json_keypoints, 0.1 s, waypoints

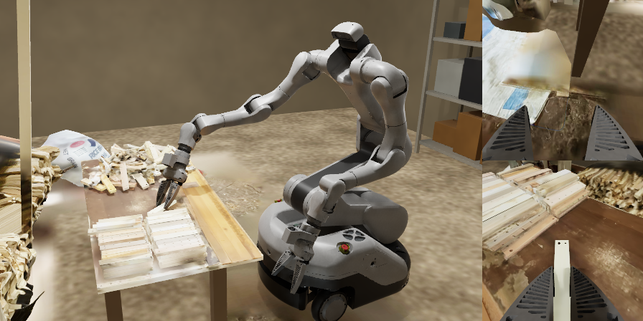R 719 -237 20, 55 36 -75, 55 -84 0, 29. L 420 235 -164, 49 1 -87, 0 -100 -1, 119. Base. Camera 1263 1500 869, -44 -83 -34, -89 46 0
{"right": {"points": [652.8, -279.4, 111.0, 705.3, -216.0, 20.3, 732.2, -257.3, 20.4]}, "left": {"points": [360.7, 233.7, -59.9, 419.7, 165.0, -165.1, 420.3, 304.3, -163.4]}, "base": [0.0, 0.0, 0.000]}

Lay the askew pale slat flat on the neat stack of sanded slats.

{"right": {"points": [653.2, -279.3, 120.0, 713.1, -228.5, 28.7, 723.9, -245.3, 28.7]}, "left": {"points": [360.7, 233.7, -60.1, 419.6, 165.0, -165.3, 420.2, 304.3, -163.7]}, "base": [-0.2, -0.1, -0.001]}
